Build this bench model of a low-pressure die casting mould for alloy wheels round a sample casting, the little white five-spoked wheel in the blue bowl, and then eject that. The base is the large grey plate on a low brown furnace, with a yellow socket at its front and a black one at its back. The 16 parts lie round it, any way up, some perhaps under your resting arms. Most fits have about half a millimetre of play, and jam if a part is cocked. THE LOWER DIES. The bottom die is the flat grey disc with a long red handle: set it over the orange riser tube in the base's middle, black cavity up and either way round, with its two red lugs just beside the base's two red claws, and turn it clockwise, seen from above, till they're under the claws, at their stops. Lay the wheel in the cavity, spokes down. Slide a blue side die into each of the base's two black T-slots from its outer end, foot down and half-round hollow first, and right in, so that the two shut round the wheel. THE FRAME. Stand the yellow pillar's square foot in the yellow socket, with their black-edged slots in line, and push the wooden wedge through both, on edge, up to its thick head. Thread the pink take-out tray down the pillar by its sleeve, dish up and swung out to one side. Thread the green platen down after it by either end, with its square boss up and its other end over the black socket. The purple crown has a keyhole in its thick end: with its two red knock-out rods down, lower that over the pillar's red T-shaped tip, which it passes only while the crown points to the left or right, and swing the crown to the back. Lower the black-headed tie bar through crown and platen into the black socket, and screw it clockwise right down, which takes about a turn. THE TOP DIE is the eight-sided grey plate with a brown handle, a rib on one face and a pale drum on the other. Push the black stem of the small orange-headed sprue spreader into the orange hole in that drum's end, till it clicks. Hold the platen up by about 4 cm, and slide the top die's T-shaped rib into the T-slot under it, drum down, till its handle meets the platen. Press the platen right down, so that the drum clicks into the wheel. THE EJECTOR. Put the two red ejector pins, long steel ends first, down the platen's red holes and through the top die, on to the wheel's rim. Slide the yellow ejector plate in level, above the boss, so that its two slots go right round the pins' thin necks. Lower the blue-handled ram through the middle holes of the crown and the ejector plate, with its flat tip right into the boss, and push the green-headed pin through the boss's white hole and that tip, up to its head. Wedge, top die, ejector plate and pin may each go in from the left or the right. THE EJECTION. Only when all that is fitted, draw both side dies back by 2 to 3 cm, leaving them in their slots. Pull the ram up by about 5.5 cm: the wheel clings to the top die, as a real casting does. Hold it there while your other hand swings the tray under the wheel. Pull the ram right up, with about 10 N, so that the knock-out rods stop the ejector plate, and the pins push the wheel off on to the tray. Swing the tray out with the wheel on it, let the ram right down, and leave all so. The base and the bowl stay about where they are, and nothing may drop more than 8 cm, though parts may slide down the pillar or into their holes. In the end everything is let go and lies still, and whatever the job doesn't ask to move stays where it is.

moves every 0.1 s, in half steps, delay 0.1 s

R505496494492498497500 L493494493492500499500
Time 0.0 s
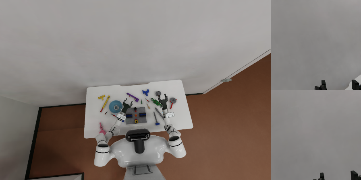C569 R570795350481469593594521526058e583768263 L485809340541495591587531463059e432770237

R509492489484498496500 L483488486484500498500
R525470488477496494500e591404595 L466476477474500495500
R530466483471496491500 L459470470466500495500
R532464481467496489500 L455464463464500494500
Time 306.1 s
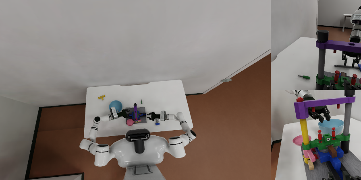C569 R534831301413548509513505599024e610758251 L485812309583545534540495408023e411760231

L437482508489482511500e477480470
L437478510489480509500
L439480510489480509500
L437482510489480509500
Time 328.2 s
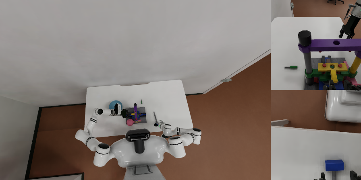C569 R563843283495597523403501476055e618748254 L486811303572569506509500400025e407749249

R498524496
R498522500
R498516500
R498512500
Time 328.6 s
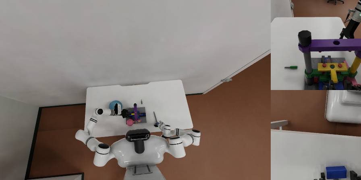C569 R563847282495597523403501476055e617750252 L486811303572569506509500400025e407749249

R498514502
R498516502
R498514502
R498508502
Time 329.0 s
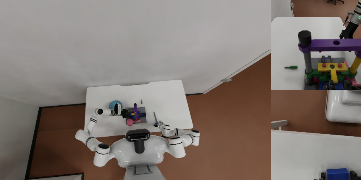C569 R563850283495597523403501476055e616751251 L486811303572569506509500400025e407749249

hold
hold
hold
hold
R500500500500500502460
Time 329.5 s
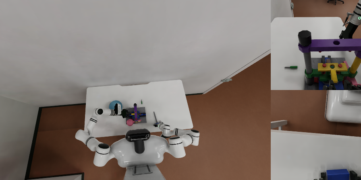C569 R563851283495597523403501476055e616752251 L486811303572569506509500400025e407749249

R500500500500500502460
R504502498500502500460
R504502498500500500460
R502500498500500500460
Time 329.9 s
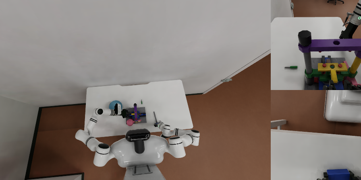C569 R563851283494597524403500476044e616751251 L486811303572569506509500400025e407749249

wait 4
R502482498
R502462500
R495446506500502502490
R493440509499506506490
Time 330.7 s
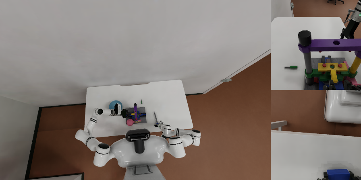C569 R563844282494597523403499477044e618748252 L486811303572569506509500400025e407749249

R489444513497510514490
R490452517496516518490
R486450521496520522490
R482446518493522525490
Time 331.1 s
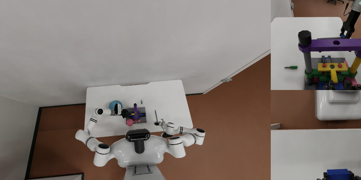C569 R561834285485597521402487489044e623740253 L486811303572569506509500400025e407749249

R482442518491524527490
R482442518491524525490
R480442518489524525490
R478442516487522527490
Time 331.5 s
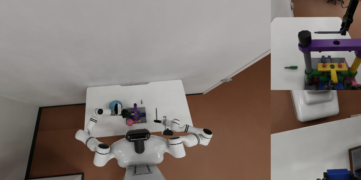C569 R556822288470594518406468508044e628729252 L486811303572569506509500400025e407749249

R478444520488522525490
R474446522488524525490
R468446519486522525490
R466448517484522525490
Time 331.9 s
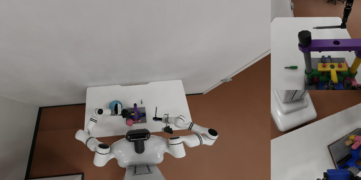C569 R551811291455588514416453528044e630720252 L486811303572569506509500400025e407749249

R462448518484522525490
R462448518484522525490
R460448518484520525490
R460448516482520524490
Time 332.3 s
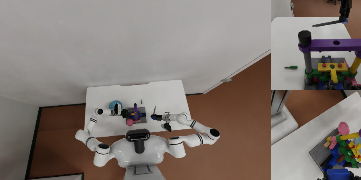C569 R543801294442581511431445547044e630717252 L486811303572569506509500400025e407749249

R461448512478518524490
R461446512478518524490
R458444514478516524490
R460444514478516524490
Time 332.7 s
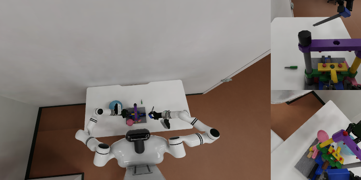C569 R536791296431572506448445565044e630718254 L486811303572569506509500400025e407749249

R458442514476516524490
R461444512476514524490
R459444512476512522490
R459444510474512522490
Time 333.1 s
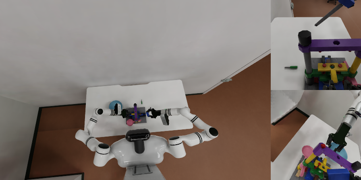C569 R529780299421561502465452581044e628720257 L486811303572569506509500400025e407749249

R455444512474512522490
R453448511474510522490
R451450509474508522490
R449452509472508521490
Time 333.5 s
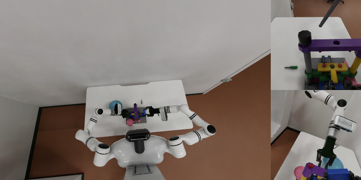C569 R521770301413549498479466592044e626722261 L486811303572569506509500400025e407749249

R447452509470508521490
R447452509470506521490
R449454507472504521490
R449454507470504521490
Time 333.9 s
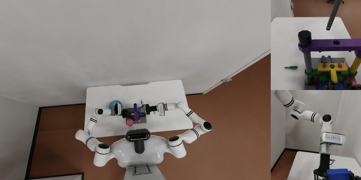C569 R512762303407537495488483598044e623726266 L486811303572569506509500400025e407749249

R455460506474504518490
R463468504481502514490
R478488504489500509490
R486502501
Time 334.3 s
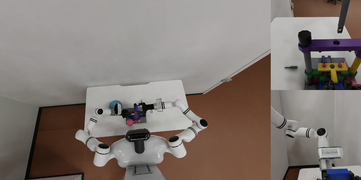C569 R505756305404525492491500600044e620730271 L486811303572569506509500400025e407749249

R492506497
R494502499
hold
hold
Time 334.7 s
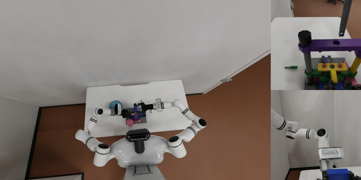C569 R504756304404525491491500600044e619732271 L486811303572569506509500400025e407749249

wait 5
R500504504
R497510506
R498514504498498498490
R498514504
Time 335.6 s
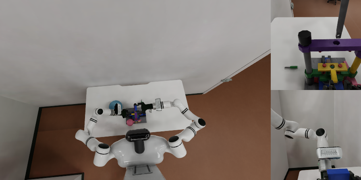C569 R503758306404525491491500600044e618732272 L486811303572569506509500400025e407749249

R498508504
R498504500
hold
hold
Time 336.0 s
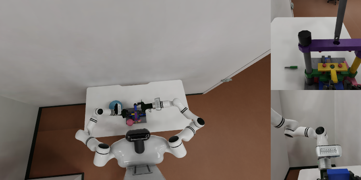C569 R503759306404525491490500600044e617733273 L486811303572569506509500400025e407749249

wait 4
R500506498500498500490
R500512498
R498516498
R500516498
R500512500
